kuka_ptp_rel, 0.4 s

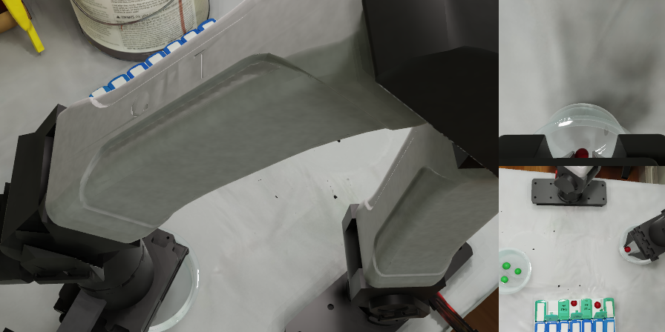R joints 52 89 46 -47 -2 -65, 160 150 23, -2 2 -100, 89 45 -1, 21. Camera -21 186 558, 34 -29 -89, -64 -76 0

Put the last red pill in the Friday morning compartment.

PTP_REL {A1 -0.13, A2 0.32, A3 0.54, A4 -0.59, A5 -0.02, A6 0.09}
GRIP(5.2)
